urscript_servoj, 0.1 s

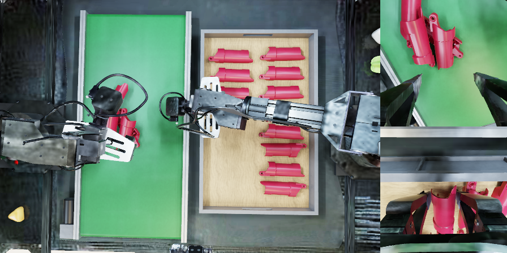R joints -11 29 -2 -2 74 -9, 80 -57 31, 0 -21 -98, 100 0 0, 37. L joints -3 -17 32 7 72 -80, 0 200 162, 11 -7 -99, -29 -96 3, 64. Camera 10 -1 885, 3 3 -100, 2 -100 -3
servoj([-0.1905, 0.5010, -0.0398, -0.0324, 1.3000, -0.1618]) # right
rq_move(109) # right
servoj([-0.0576, -0.2950, 0.5500, 0.1144, 1.2532, -1.3915]) # left
rq_move(3) # left

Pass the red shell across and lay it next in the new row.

servoj([-0.1905, 0.5010, -0.0387, -0.0325, 1.3000, -0.1607]) # right
rq_move(253) # right
rq_move(7) # left
